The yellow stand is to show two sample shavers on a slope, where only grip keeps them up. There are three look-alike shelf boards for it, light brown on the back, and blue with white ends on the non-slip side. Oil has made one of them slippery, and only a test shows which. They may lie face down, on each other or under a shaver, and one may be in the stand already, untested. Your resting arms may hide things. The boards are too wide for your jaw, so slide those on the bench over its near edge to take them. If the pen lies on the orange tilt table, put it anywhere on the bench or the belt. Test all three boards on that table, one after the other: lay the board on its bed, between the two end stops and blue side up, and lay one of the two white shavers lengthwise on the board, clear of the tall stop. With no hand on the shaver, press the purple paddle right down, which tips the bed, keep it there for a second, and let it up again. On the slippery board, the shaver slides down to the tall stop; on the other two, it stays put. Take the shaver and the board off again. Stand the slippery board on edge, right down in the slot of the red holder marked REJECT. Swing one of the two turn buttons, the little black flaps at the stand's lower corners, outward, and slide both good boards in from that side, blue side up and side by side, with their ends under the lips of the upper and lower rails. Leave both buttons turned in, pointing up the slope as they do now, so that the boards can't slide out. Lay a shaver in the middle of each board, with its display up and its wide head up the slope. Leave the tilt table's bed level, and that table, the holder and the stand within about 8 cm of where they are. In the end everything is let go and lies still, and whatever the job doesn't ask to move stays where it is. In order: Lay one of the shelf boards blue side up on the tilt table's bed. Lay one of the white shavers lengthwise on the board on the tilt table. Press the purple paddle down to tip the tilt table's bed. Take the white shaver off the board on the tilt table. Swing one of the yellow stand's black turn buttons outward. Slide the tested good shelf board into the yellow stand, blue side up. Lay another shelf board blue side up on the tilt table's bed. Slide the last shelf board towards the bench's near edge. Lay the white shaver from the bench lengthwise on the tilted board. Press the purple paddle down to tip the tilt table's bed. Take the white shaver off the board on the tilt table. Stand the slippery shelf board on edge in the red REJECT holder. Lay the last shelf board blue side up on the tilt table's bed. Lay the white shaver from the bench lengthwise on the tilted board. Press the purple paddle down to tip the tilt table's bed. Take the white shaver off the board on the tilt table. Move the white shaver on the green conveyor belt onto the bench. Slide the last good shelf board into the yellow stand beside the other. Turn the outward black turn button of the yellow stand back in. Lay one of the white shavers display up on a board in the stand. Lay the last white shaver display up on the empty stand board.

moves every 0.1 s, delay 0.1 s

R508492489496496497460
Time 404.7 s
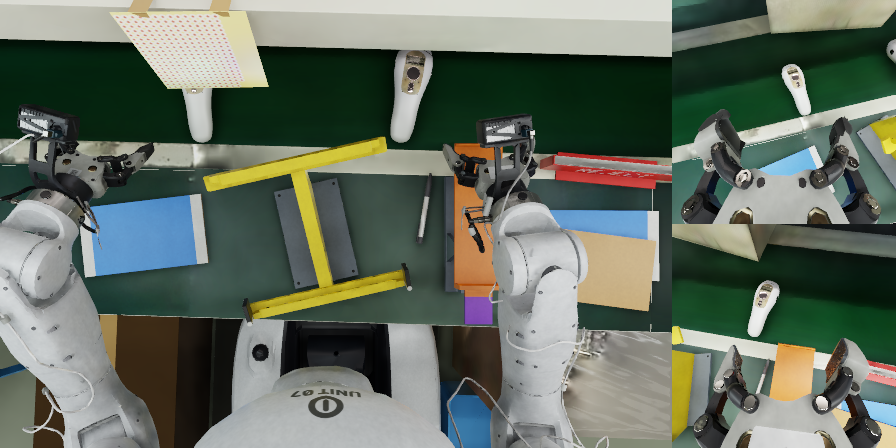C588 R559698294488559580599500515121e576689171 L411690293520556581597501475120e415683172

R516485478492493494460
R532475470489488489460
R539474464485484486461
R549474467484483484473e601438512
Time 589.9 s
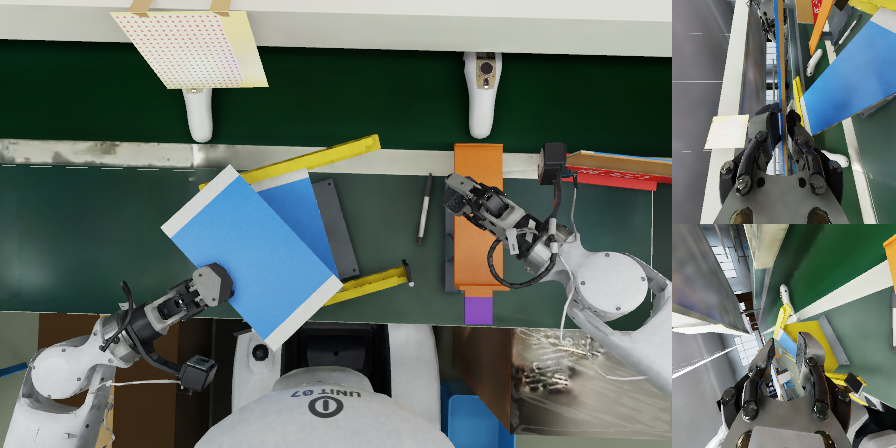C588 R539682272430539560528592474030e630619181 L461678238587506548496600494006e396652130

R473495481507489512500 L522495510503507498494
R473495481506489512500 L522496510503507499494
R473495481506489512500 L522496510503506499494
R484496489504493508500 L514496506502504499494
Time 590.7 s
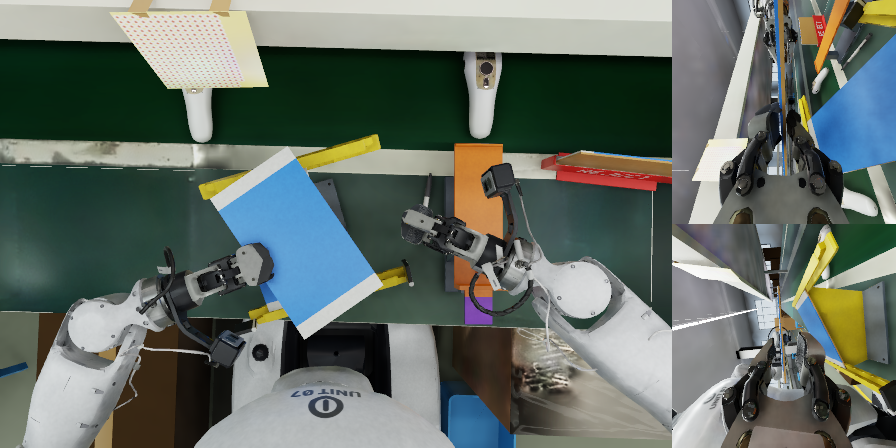C588 R521679258410510542508599494030e626643175 L476677245594502535498600498006e392663146

R492498493502497504500 L511496504502504499494
R493499494501497503500 L509496504501503499494
R494498495502498502500 L508496504501502499494
R495498495502498502500 L508497503501502499494
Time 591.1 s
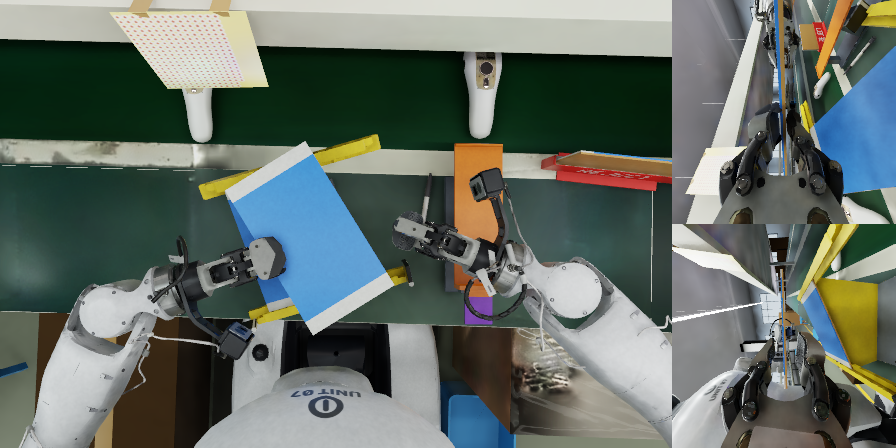C588 R518678256408505538504600497030e625647174 L480677247595502531499600499006e393666152

R495499494501498502500 L507497503502502499494
R495499494501498503500 L507497502502502499494
R494499494501498503500 L507496502501502498494
R496500497 L505497501
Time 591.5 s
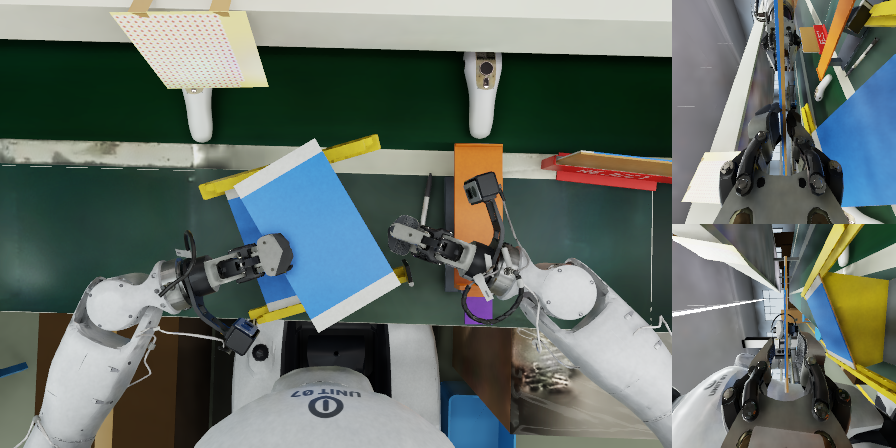C588 R516677254406501535501600499030e624649174 L483677248596501529499600500006e393668154

R498499499 L502497501
L501497500
L501497500
L501497500
L501497499
L500497499
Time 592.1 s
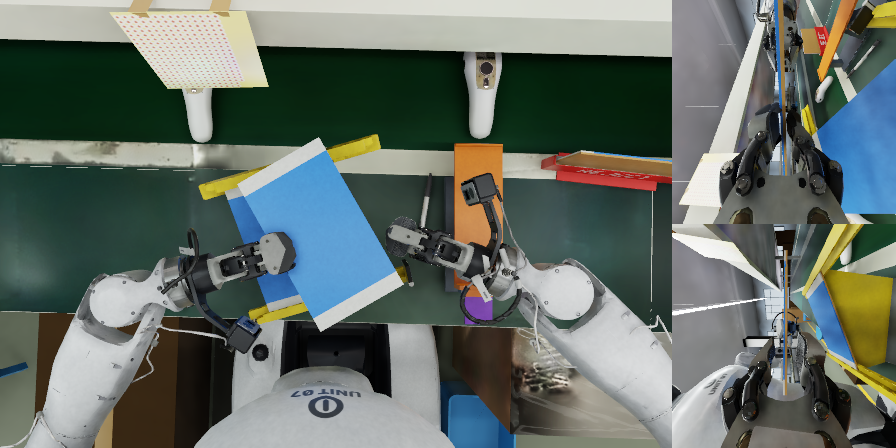C588 R516677253406500535500600499030e624650173 L484677248596500528500600500006e394669155

L500498500
hold
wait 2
R490500504
R479500508500499499500
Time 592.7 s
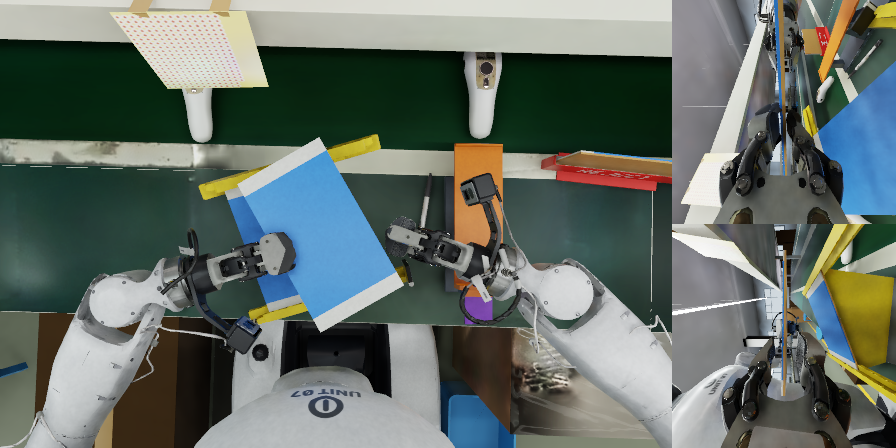C588 R515677253406500535500600499030e623651174 L484677248596500528500600501006e394669155

R473498511
R472496513500500499500
R476497511
R480497509
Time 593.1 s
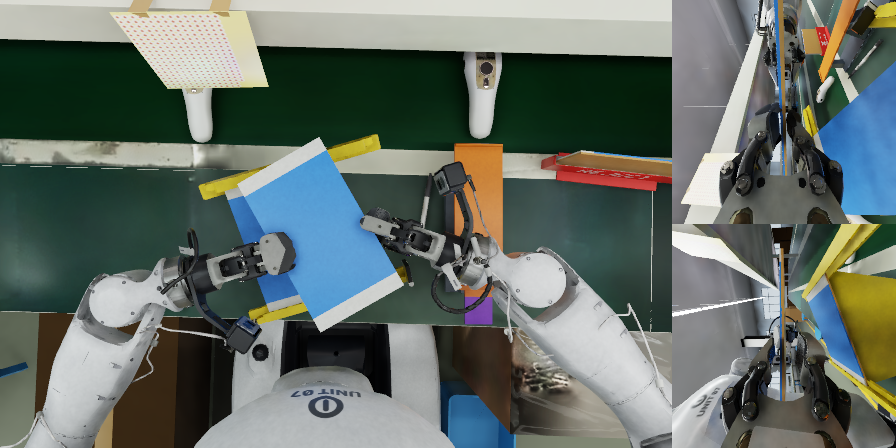C588 R505677257406502534502600499030e617661177 L484676248596500528500600501006e394669155

R490499506500500499470
R497499503500500499470
R500500501500501500482
R500501500500501500494
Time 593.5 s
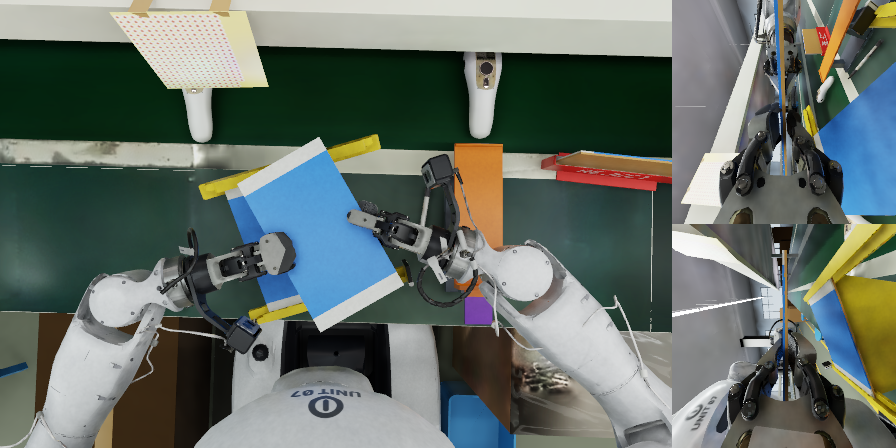C588 R501676259406503534503600499006e614665179 L484676248596499528500600501006e394669155

R501501500500500500494
R501500500500500500494
R500500500
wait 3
L500500500500500501521
L500500500500500501521
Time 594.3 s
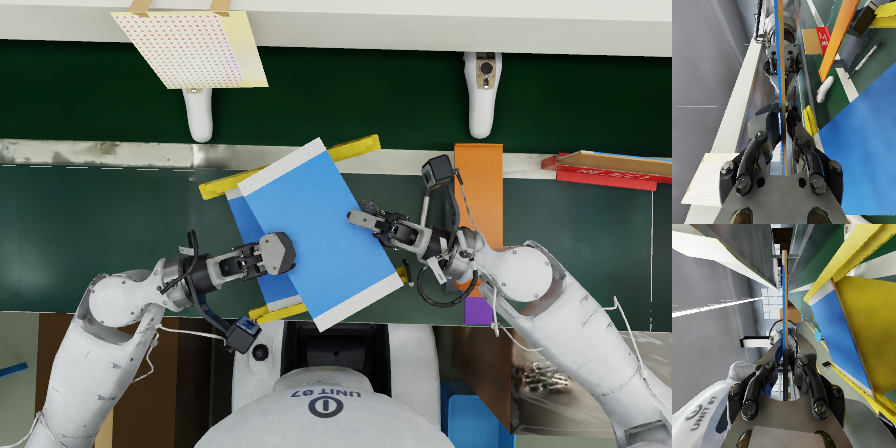C588 R501677259406503534503600499007e614665179 L484676248596499528500600501008e394669155

L500500500500500500516
hold
hold
hold
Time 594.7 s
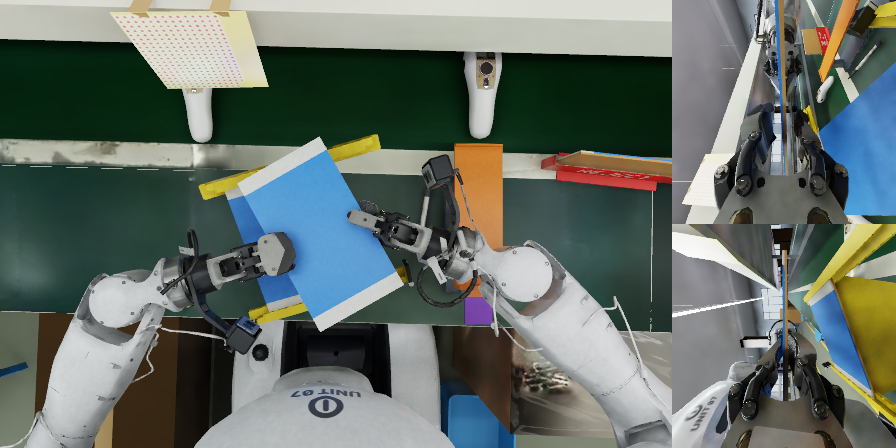C588 R501677259406503534503600499007e614665179 L484676248596500528500600501026e394668155

hold
L489501497
L479501493
L472502491
L471502491
L476502493
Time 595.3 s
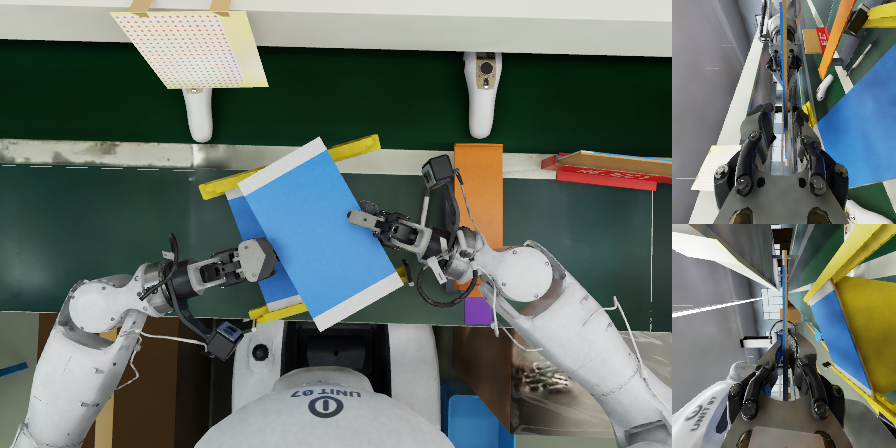C588 R501677259406503534503600499007e614665179 L476676246596499527501600501026e391665152

L481503494
L490502496
L496502499
hold
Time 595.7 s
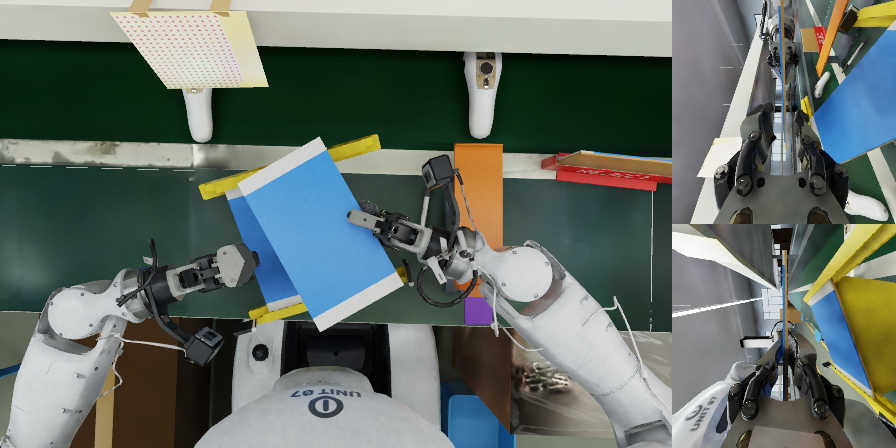C588 R501677259406503534503600499007e615664179 L469676244596500528500600501026e389661149

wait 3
R517501501500502500494
R533501502500504500494
R554505504500506499494
R565507504500507499494
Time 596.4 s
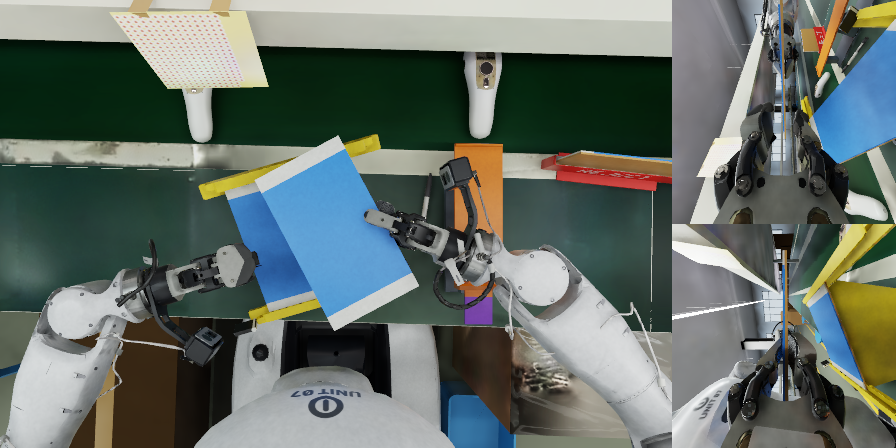C588 R510676259407501537501600500007e619658176 L469676244596500528500600501026e389661149

R571515505499509498494
R571519504499510498494e519443498
R571524504499511498494e513446509
R569526504499511499494
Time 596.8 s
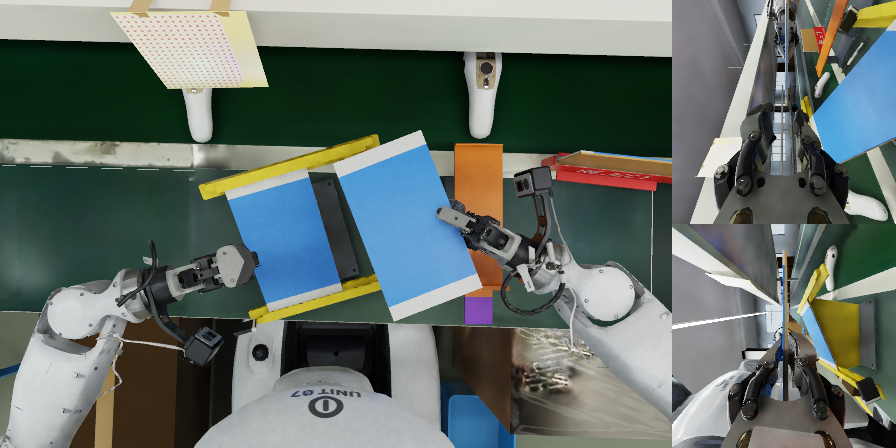C588 R538679261413500549500600501007e628637174 L469676244596500528500600501026e389661149

R567533504498512498494
R565537504498512498494
R556539504498512499494e497529473
R550536506500514500494
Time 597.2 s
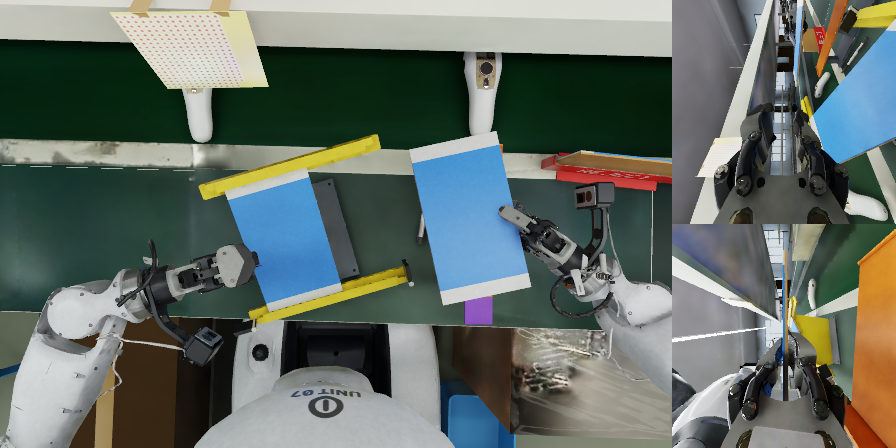C588 R564691263422501562501600499007e630628177 L469676244596500528500600501026e389661149

R536530507501512501494
R526528507500510501494e484543471
R514525505500508501494e483541475
R511520506502508501494
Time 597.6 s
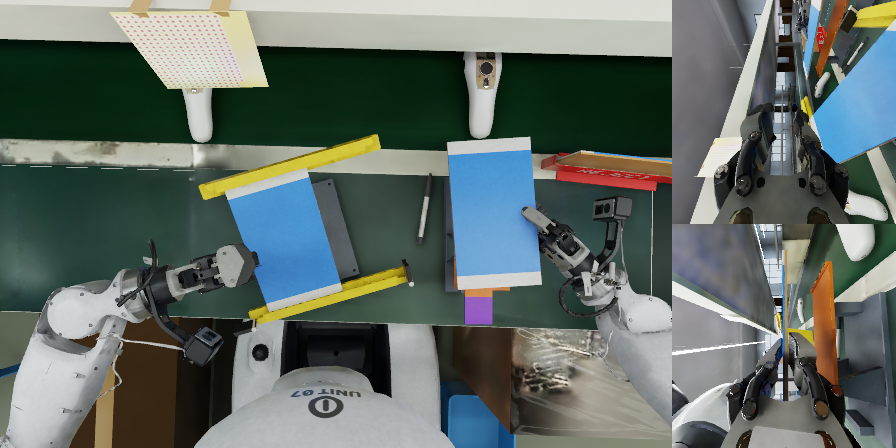C588 R576705264431502573501600498007e626643166 L469676244596500528500600501026e389661149

R505510505501505500494
R502503503
Re498503497
hold
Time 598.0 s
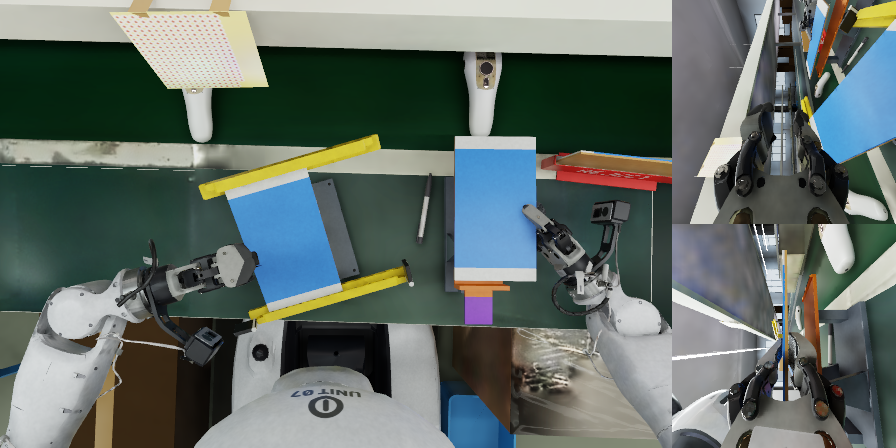C588 R578709266436501577500600499007e622650162 L469676244596500528500600501026e389661149

hold
hold
hold
R501509499
R500518497501500501494
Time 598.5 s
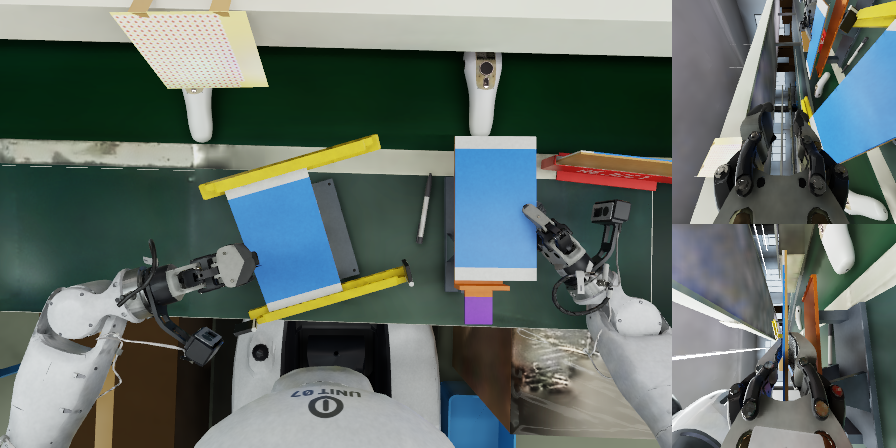C588 R578709266436501577500600499007e621651162 L469676244596500528500600501026e389661149

R499522496
R499520497e483525494
R500517498e484522493
R502514500
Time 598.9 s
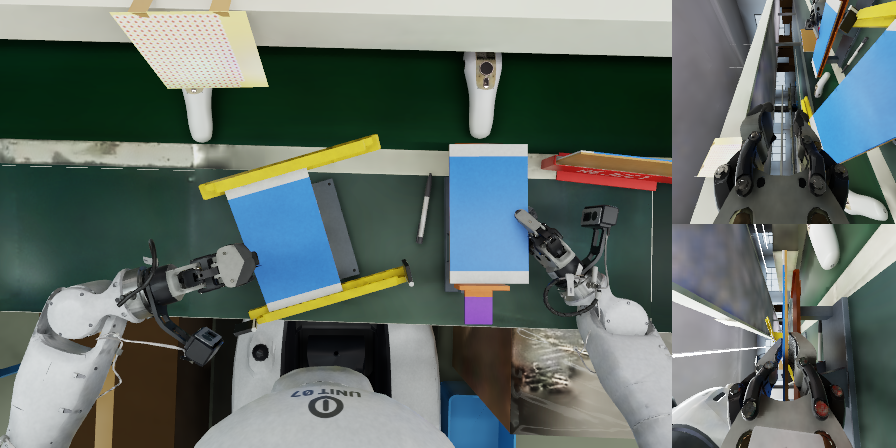C588 R578717264435500576500600500007e617659161 L469676244596500528500600501026e389661149

R502507501500500500519
R500502500500500500519
R499501500500500500515
hold
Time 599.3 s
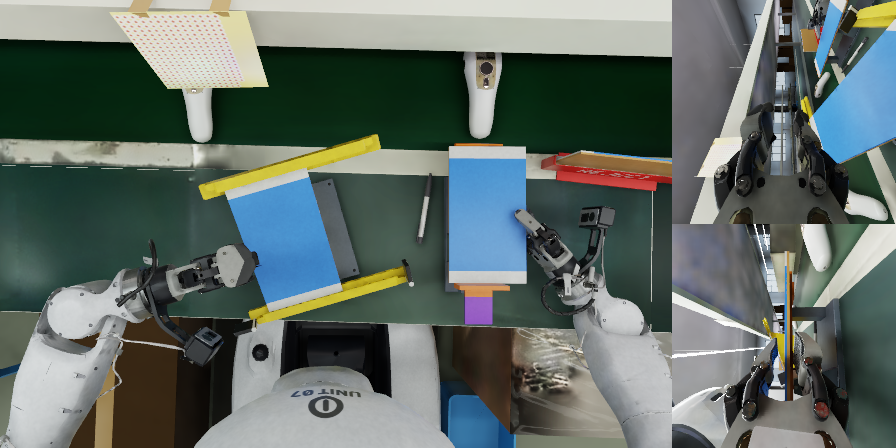C588 R578719264436500577500600500023e614662160 L469676244596500528500600501026e389661149

hold
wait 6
R509500489
R518500479
R522502476499501498500
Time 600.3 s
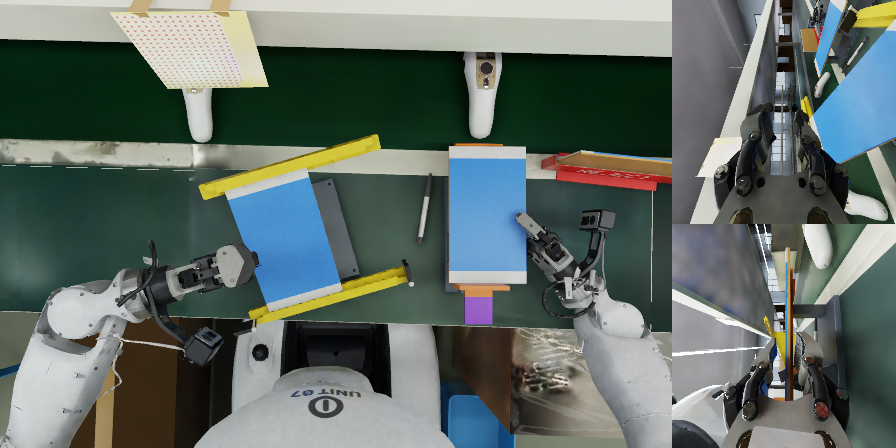C588 R580719261435499576499600501024e614662159 L469676244596500528500600501026e389661149

R520501479e497496482
R515496485499501497500e495497481
R513492493499503496500
R509481502499503492500
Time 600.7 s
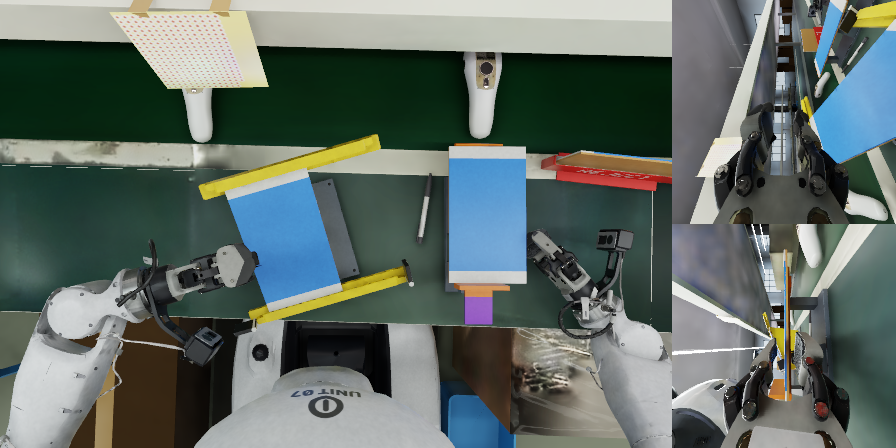C588 R587719254437502577503600499024e615658153 L469676244596500528500600501026e389661149

R508473507498502488500
R504470514496499485540e513467490
R501474518494497484540e510472494
R498475527494497482540
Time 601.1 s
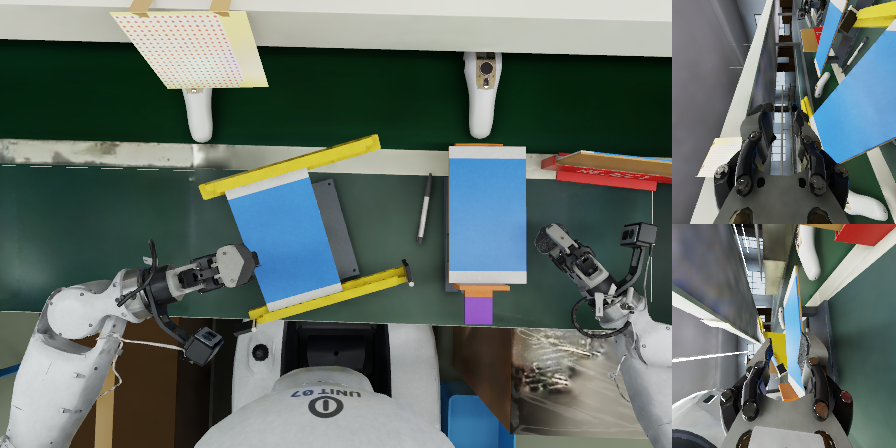C588 R590711258440518578520598493046e620646150 L469676244596500528500600501026e389661149

R493480531492496480540
R485484537490496479532
R480488543488496478518
R471492550487495475505
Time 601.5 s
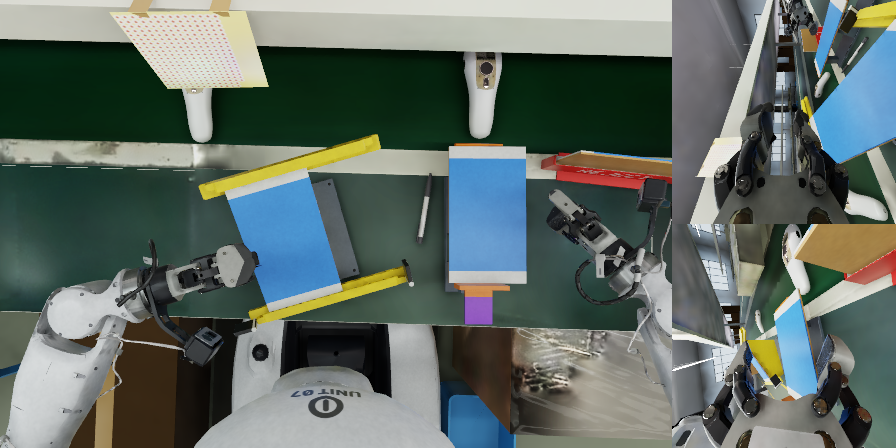C588 R588706271447547571548585479097e625636159 L469676244596500528500600501026e389661149

R466496556486495473500
R463503558486494473500
R465510557486492472500
R472518556488490471500
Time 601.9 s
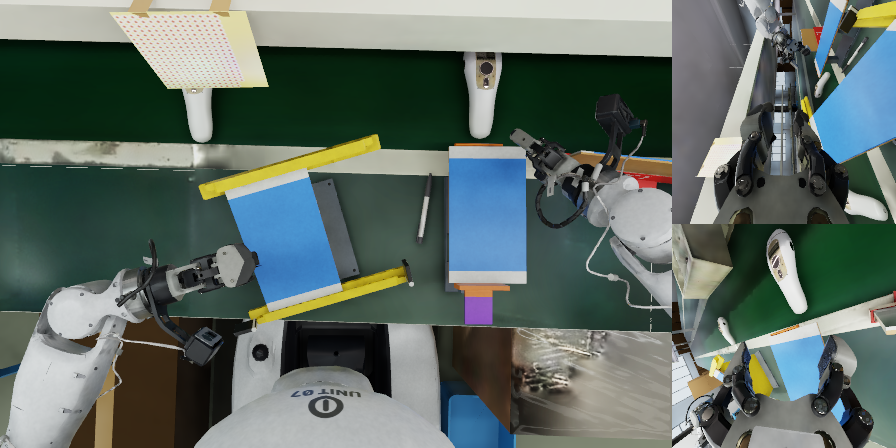C588 R578706293467577555575557466099e626617195 L469676244596500528500600501026e389661149

R475520558490489471500
R483525556495488473500
R487526555500485475500
R495529544503485480500
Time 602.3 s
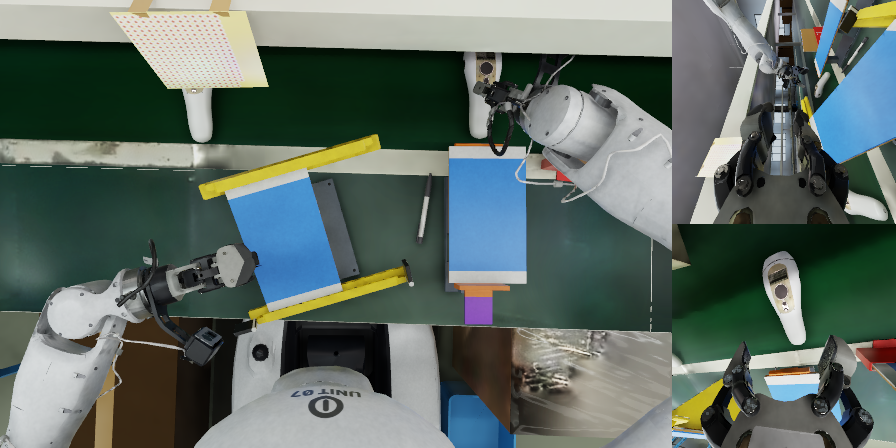C588 R572714316493590543595519475099e603608231 L469676244596500528500600501026e389661149

R497529536506485486500
R501526524505489491500
R501520517503492494500
R499511509502495497500
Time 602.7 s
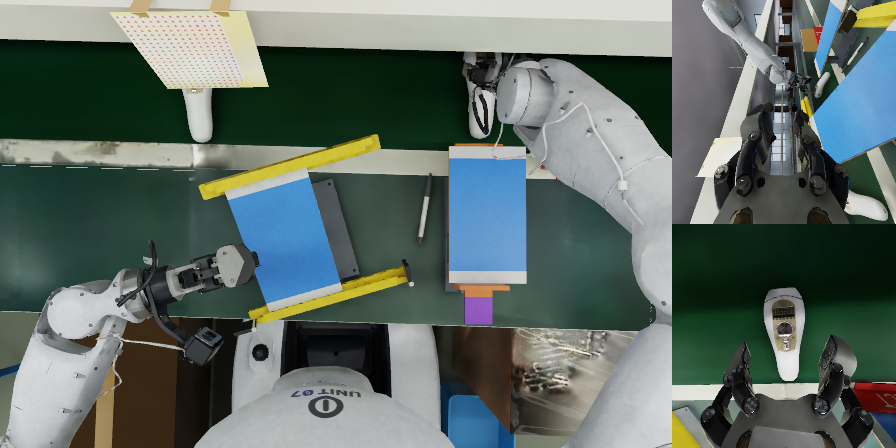C588 R571724330501587549600502494099e589616241 L469676244596500528500600501026e389661149

R499505502
R498502499
R498501499
R498501499
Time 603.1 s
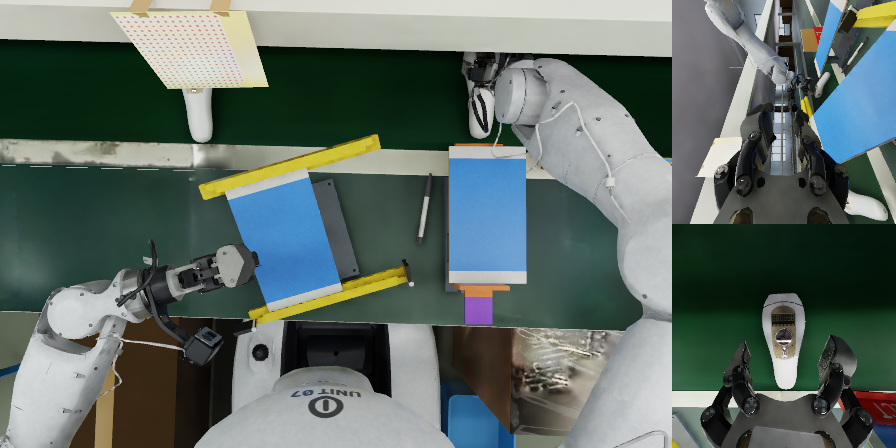C588 R572725332502587550600500497099e587618242 L469676244596500528500600501026e389661149

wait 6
R500511503
R500522505
R500530505
R499531506
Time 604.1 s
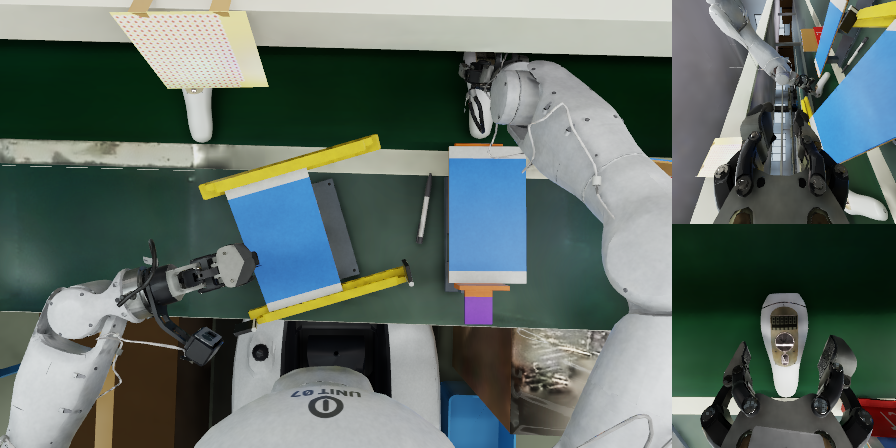C588 R571731333502586550600500498099e584623243 L469676244596500528500600501026e389661149

R499527505
R500523504499499500500
R500512503500499500460
R501503502500500500460
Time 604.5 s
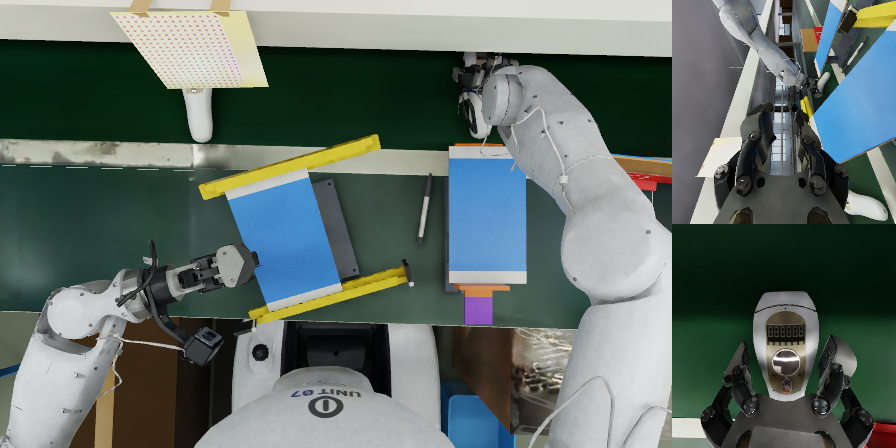C588 R571741334501587550600500499094e579633244 L469676244596500528500600501026e389661149

R501499501500501500460
R500498502500501500460
R500498502501501501460
R500498502501500501460
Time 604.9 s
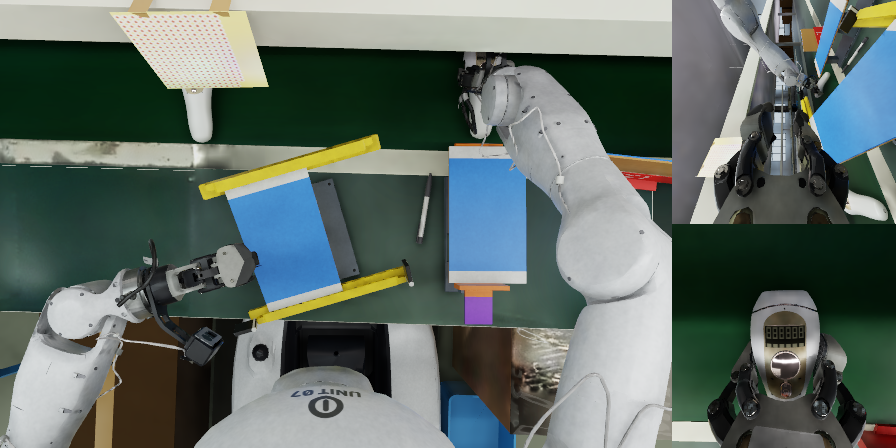C588 R571742335501587550600499498079e578634244 L469676244596500528500600501026e389661149

hold
hold
hold
hold
hold
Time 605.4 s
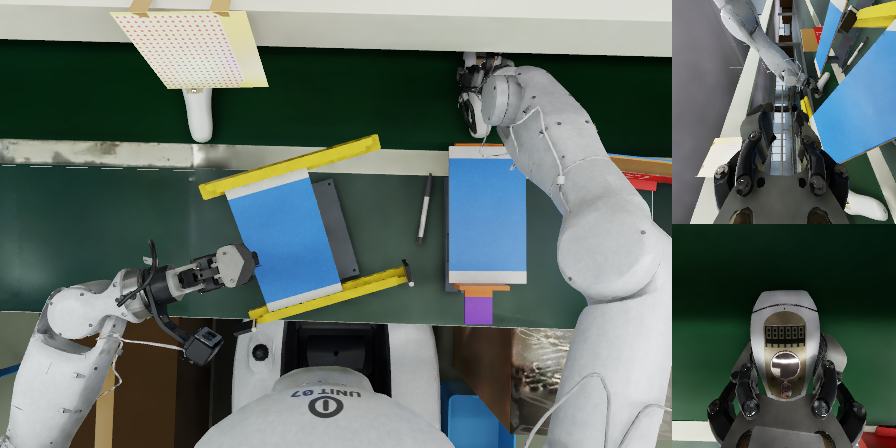C588 R571742335501587550600500498079e579633244 L469676244596500528500600501026e389661149

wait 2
R499485500
R499471500
R497455503502496506490
R495449502504492512490
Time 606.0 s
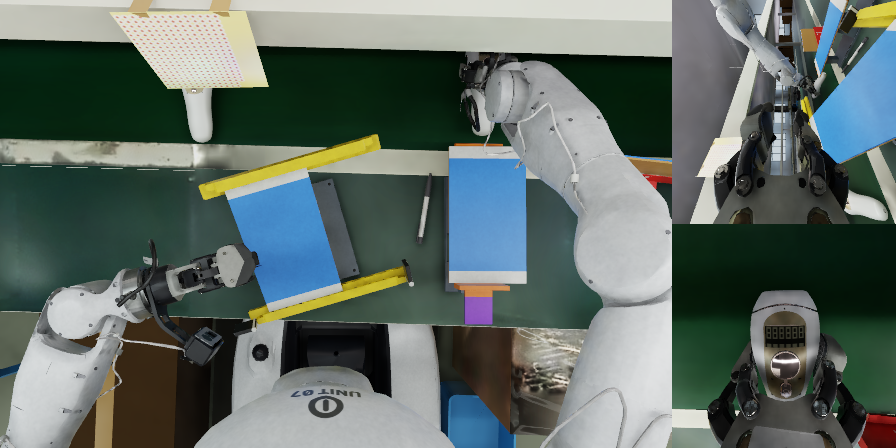C588 R570734335498586550600502500079e583627243 L469676244596500528500600501026e389661149

R496450497505491515490
R494453494505490516490
R494461488504493514490
R495467484503496510490
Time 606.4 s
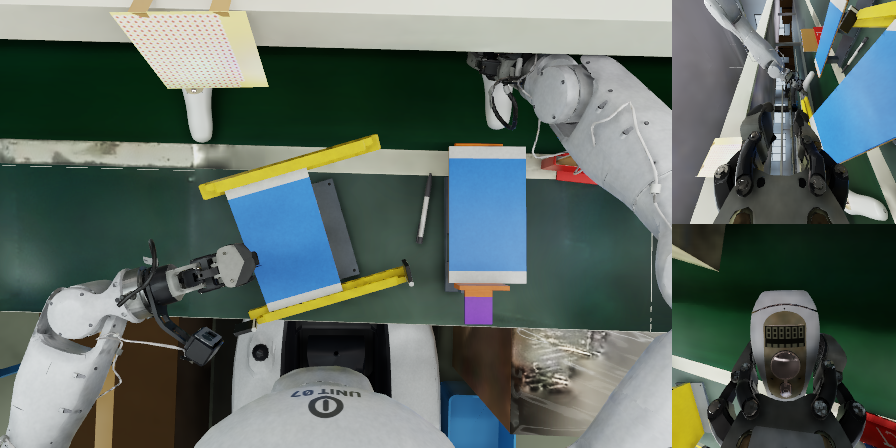C588 R568715333474580554597522514079e596615237 L469676244596500528500600501026e389661149

R492476477503499506490
R492481473503502503490
R492492460502508498490
R492497453502512495490
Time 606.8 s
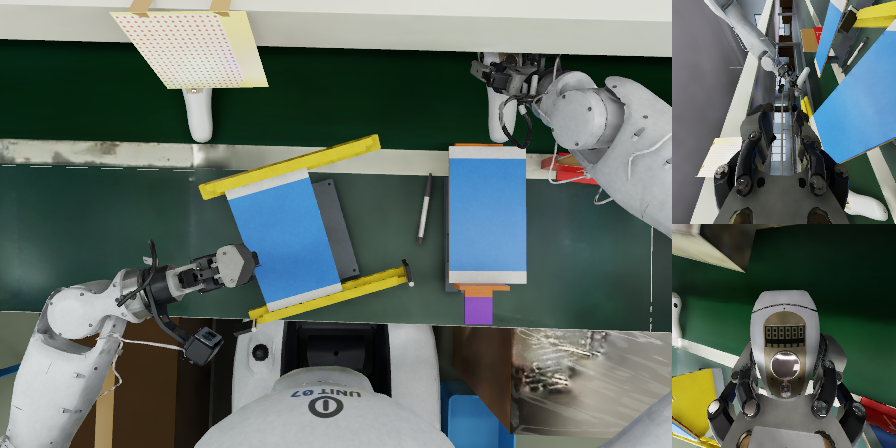C588 R566706325471576559596527513079e605608229 L469676244596500528500600501026e389661149

R488505438500513492490
R490509431498515489490
R492508429495508490490
R494505433494501492490
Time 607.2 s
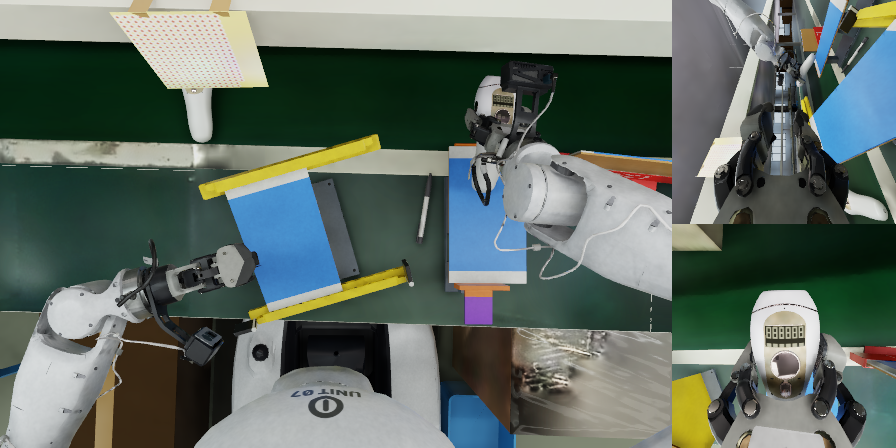C588 R565708301495578562599513492079e612604221 L469676244596500528500600501026e389661149

R503501445493497493490
R505502450490493495490
R508501465492494496490
R507503475494496496490
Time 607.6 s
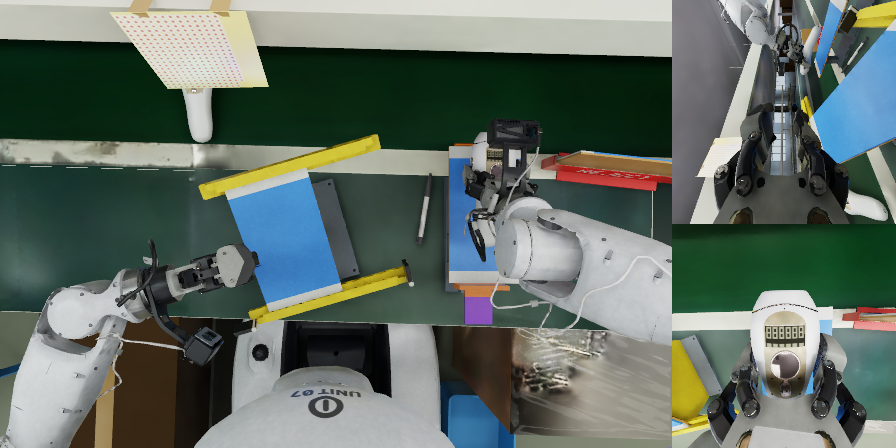C588 R566709279499585553600503497079e616601215 L469676244596500528500600501026e389661149

R504502487497498498490
R502501494e497493501
Re496494502
hold
